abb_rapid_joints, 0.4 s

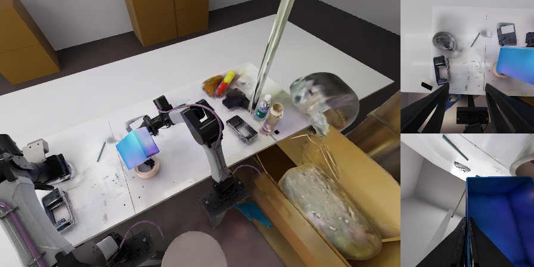R joints 10 114 70 -1 -73 108, 398 4 171, 3 98 -20, -88 -7 -47, 5. L joints 13 73 90 -80 7 11, 268 272 315, 48 -1 -88, 0 -100 1, 60. Camera -167 -14 873, 49 -28 -82, -50 -87 0
T_ROB_R: MoveAbsJ [10.0,114.4,70.0,-0.7,-73.4,107.8], vmax, fine, tool0;
T_ROB_R: g_MoveTo 4.5;
T_ROB_L: MoveAbsJ [13.2,73.2,90.5,-79.7,6.7,10.8], vmax, fine, tool0;
T_ROB_L: g_MoveTo 60.0;

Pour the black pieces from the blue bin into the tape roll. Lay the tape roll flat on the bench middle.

T_ROB_R: MoveAbsJ [8.6,117.9,71.0,0.8,-79.8,111.2], vmax, fine, tool0;
T_ROB_R: g_MoveTo 0.0;
T_ROB_L: g_MoveTo 59.8;
